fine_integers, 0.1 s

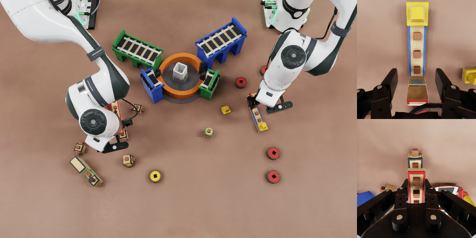R 543 -231 71, -27 -6 -96, 24 -97 -1, 31. L 452 335 69, 1 -1 -100, 26 -96 1, 58. Camera 859 22 1059, -33 -1 -94, 0 100 -1
54338,-23108,7096,30660,3752,-4328,3140,45242,33473,6869,31020,4175,97,5786

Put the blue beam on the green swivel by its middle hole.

55048,-22710,6574,30505,4085,-4062,21,45575,33458,6398,31145,4038,46,5751
